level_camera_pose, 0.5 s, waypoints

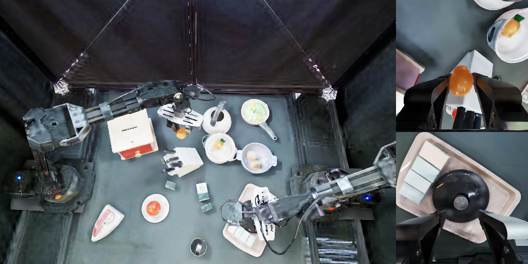R 201 853 47, -1 100 1, 0 -1 100, 47. L -52 789 319, 7 98 -16, 92 -12 -38, 26. Camera 922, 0 93 38, 100 0 0
R550713262499600501500499600047 L487697330507598484592488462026

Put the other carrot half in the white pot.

R550713262499600501500499600046 L520707322518597486573477435015
